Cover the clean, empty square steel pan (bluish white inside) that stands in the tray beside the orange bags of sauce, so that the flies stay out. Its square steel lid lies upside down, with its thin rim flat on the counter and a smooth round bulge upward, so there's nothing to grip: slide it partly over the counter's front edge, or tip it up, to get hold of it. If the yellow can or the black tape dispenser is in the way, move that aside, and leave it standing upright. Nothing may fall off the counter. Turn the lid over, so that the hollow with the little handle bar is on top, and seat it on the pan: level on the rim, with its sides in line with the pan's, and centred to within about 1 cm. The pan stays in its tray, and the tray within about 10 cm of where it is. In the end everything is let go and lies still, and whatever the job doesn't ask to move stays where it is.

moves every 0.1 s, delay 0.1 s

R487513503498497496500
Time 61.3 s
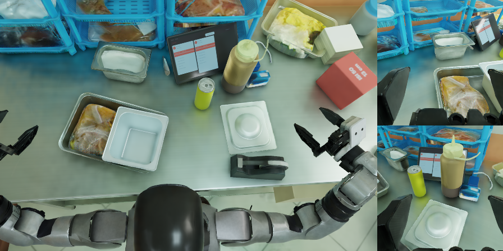C569 R582651316446526580584507554082e579667256 L411657314545523586589491456082e416670254

R475526505496494492500
R458544506493489486500
R448552505491485482500
R444558498488480479500e498511490
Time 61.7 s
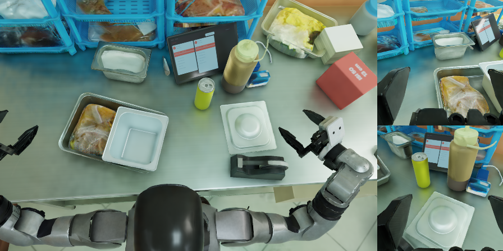C569 R573661318443536574580501561082e578671255 L411657314545523586589491456082e416670254

R445559491486476477500e499501490
R452553481485471478500
R458546476485469479500
R470540468484469481500
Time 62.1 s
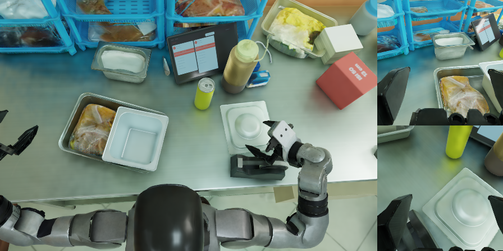C569 R555680315439563548558495581082e578673252 L411657314545523586589491456082e416670254

R478536463483469482500
R487525467486475486500e501478496
R492516473490480489500e500478496
R496506486496489496500
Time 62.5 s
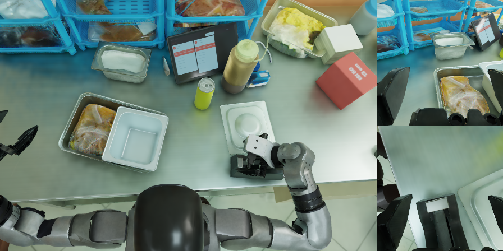C569 R548692304444582513528503596082e579667251 L411657314545523586589491456082e416670254

R497498497501495500500
R499497501
R499497501
R499497501
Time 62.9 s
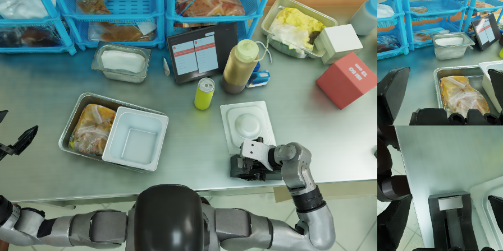C569 R547693301445583508521505598082e579664251 L411657314545523586589491456082e416670254

R500497501
R500498501
hold
hold
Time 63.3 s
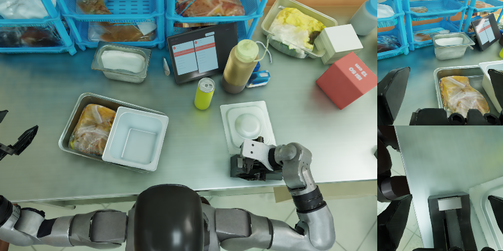C569 R546692301445583508521504598082e579664251 L411657314545523586589491456082e416670254

hold
R500511500500495499500
R501523500500491499500
R502528500499489498500
R503527500499490498500e500494506
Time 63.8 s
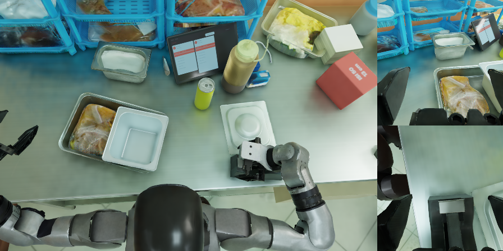C569 R546696301444583504514504599082e579664251 L411657314545523586589491456082e416670254

R502518499499494498500e500492504
R501509499499497499500
R499502500
hold
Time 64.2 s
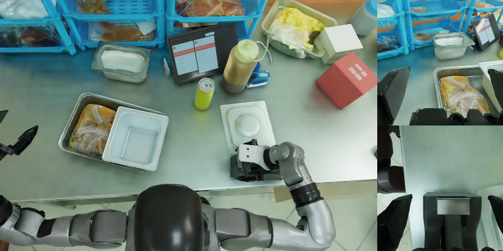C569 R546702301445584500508505600082e579663252 L411657314545523586589491456082e416670254

hold
hold
hold
R500500500500500500460
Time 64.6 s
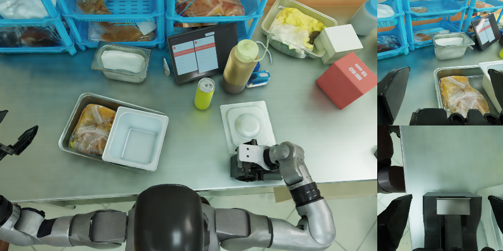C569 R546702301445584500508505600081e579663252 L411657314545523586589491456082e416670254

R500500500500500500460
R500500500500500500460
R500500500500500500460
R500500500500500500460
